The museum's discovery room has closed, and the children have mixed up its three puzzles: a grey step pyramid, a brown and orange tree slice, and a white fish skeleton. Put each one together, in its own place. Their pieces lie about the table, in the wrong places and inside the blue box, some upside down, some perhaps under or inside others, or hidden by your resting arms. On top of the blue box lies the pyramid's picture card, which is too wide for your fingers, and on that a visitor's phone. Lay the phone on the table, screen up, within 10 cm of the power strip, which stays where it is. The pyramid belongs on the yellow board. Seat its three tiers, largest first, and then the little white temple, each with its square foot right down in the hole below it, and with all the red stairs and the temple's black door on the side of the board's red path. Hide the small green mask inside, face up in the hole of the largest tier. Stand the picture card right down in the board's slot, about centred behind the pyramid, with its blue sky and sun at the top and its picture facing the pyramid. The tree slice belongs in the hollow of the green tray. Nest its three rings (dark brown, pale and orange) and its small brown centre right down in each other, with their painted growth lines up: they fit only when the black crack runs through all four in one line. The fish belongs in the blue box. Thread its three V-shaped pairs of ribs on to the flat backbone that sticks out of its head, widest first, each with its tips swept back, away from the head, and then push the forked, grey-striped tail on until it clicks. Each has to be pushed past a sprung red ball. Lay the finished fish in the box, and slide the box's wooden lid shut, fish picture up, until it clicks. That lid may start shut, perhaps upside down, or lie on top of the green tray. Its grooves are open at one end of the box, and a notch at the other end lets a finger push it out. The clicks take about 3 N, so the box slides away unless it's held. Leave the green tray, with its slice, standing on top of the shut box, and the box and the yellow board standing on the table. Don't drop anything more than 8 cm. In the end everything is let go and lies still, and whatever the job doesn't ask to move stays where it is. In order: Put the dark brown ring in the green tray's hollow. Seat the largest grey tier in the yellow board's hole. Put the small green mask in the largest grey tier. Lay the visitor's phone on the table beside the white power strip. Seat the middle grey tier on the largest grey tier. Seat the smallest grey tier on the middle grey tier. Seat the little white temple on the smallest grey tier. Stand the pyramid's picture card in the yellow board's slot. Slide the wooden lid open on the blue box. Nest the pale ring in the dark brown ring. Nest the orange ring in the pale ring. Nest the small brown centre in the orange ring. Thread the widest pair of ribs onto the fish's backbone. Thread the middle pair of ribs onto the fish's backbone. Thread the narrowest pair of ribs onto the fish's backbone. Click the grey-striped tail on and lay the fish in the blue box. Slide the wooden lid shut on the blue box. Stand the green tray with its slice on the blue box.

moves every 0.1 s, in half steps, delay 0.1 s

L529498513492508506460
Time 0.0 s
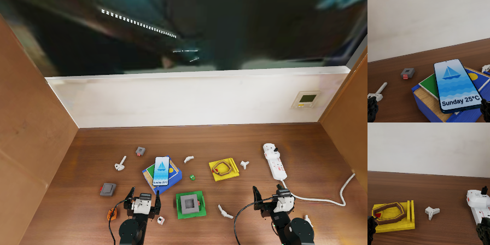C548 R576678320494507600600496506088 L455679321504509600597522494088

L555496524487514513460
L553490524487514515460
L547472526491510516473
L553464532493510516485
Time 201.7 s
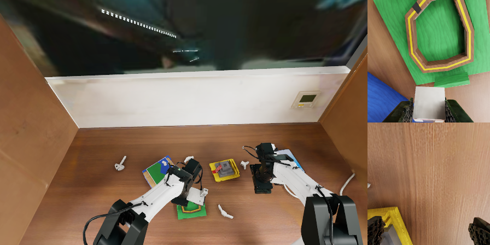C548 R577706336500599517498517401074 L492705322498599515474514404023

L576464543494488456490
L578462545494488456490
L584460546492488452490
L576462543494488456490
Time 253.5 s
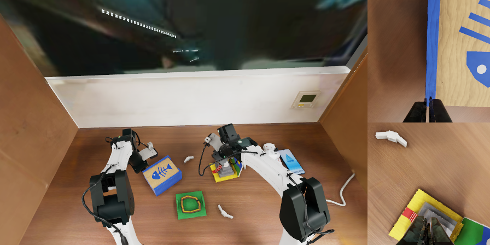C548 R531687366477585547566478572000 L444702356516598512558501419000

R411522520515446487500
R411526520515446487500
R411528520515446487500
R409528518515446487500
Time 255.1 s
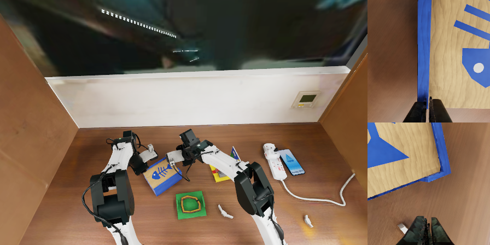C548 R485703373452580536472447580000 L445704355516598510558499419000

R483554487498486496500 L498510504
R489556482494490496500 L498512502
R491548484492496498500 L500514502
R493538486494498500500 L500514502
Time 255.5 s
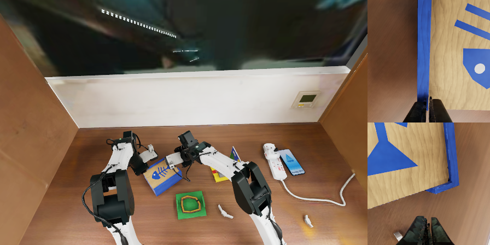C548 R483706372451580535463445575000 L445704355516598510558499419000

R494526492496500502500 L500516500
R494520492 L500518500
R494510494496502502500 L500518500
R494506496 L500520500
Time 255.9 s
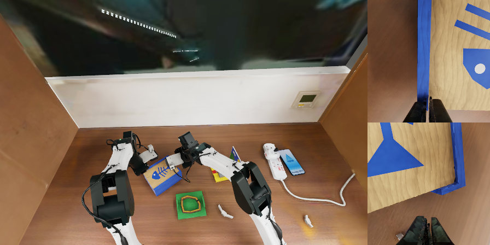C548 R483707372451580535463445575000 L445704355516598511558499419000

R494506496 L498516504500500500500
R494506496 L498512510
R494506496 L496510510502500500500
R494506496 L497510512
R494506496 L496510510
R494506496 L496510510
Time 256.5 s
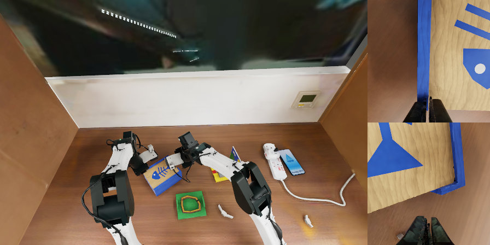C548 R483707372451580535464445575000 L445704355516598511559500419000

R494506496 L496510510
R494506496 L496510510
R496506496 L496510510
R496506498 L496510510
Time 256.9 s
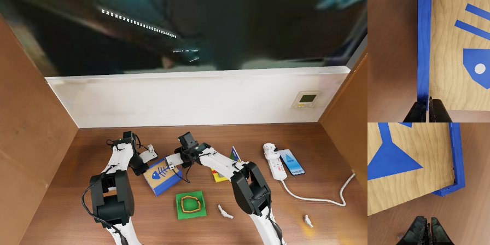C548 R483707372451580535465445576000 L445704355516598511559500419000

R500506500 L496510510
R500506500 L498510510
R500508500 L498510510
R500508500 L498510502
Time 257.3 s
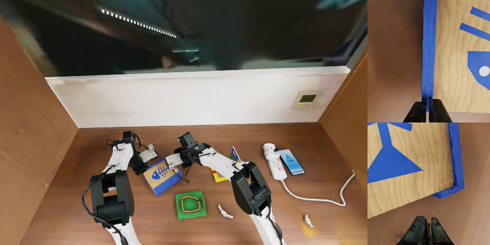C548 R482707372450579535465445576000 L444704356516598513559502419000

R500508500 L500510500
R502506500 L500510500
R500508500 L500510500
R500506500 L500508500
R500506500 L500510500
R500506500 L500510500
L500508500
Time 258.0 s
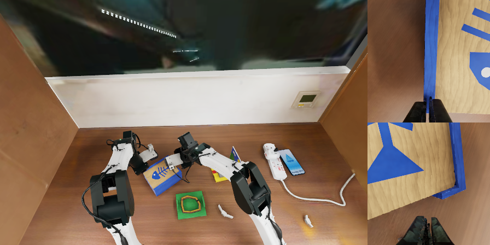C548 R482707372450580534465445576000 L444704356515598513559502419000

L500510500
L500510500
L500510500
R504502498 L500508498
R506506494498502498500 L500508498
R499508486496500496500 L500508500500500500500
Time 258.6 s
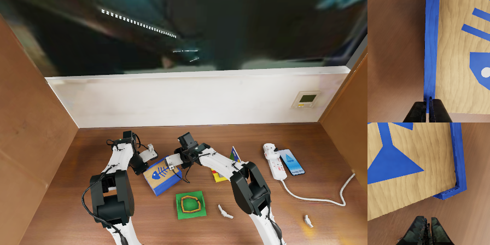C548 R482708372450580534465445576000 L444704356515598513559502419000

R493508480494496496500 L500510500
R483500479496494498500 L500518498
R477490485500494500500 L500526498496500500500
R473480489504494504500 L500526496
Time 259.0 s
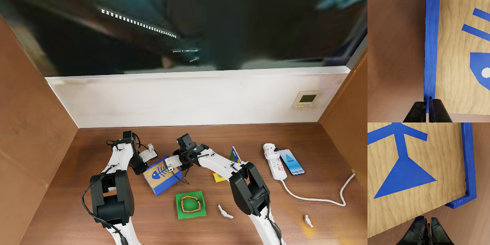C548 R481709369451581532463447576000 L444704356515598514559502419000

R472472493506494506500 L502524496
R470468493506492506500 L502524496
R463466490506490506500 L502524496
R459466484506490506500 L502524496
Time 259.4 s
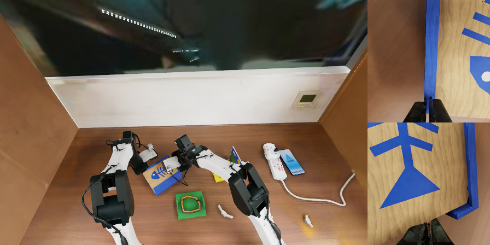C548 R479709368450581532462447575000 L444704357515598514559503419000

R459472478504488506500 L502524496
R467480479502490504500 L502524496
R481486489502494504500 L502524496
R494490498 L500524496
